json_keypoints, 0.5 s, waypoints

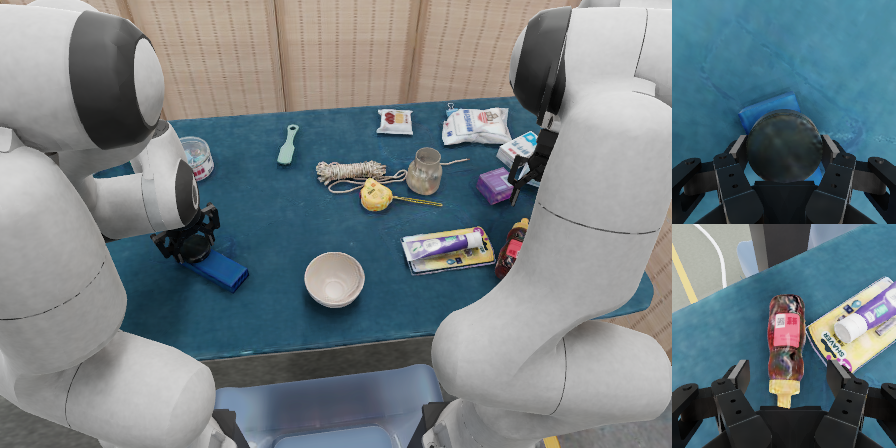R 425 -438 112, -50 25 -83, 44 90 0, 68. L 392 274 44, 0 0 -100, 61 -79 0, 61. Camera -200 0 871, 62 -3 -79, -4 -100 0
{"right": {"points": [485.9, -468.0, 211.3, 405.8, -477.0, 112.1, 444.9, -398.3, 112.4]}, "left": {"points": [391.5, 274.3, 163.7, 416.9, 242.2, 43.8, 367.0, 306.5, 43.6]}}

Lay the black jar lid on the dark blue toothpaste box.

{"right": {"points": [456.7, -458.2, 170.6, 375.7, -465.8, 72.0, 415.7, -387.3, 72.5]}, "left": {"points": [391.9, 273.9, 163.7, 424.0, 232.8, 43.6, 359.9, 315.9, 43.8]}}
